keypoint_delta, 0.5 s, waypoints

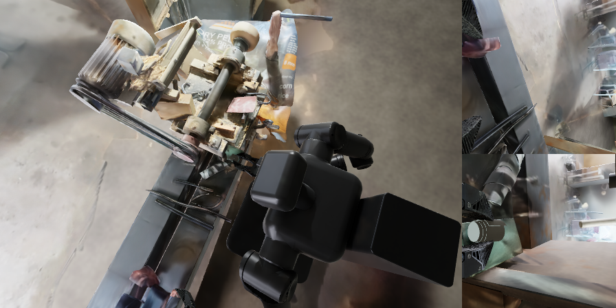R 24 1169 352, -79 38 49, 52 0 85, 26. L -228 898 -209, -56 60 57, 73 3 68, 95. Camera 1214, 0 95 31, 100 0 0

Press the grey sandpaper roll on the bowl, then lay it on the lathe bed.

R506482502507501508477501465
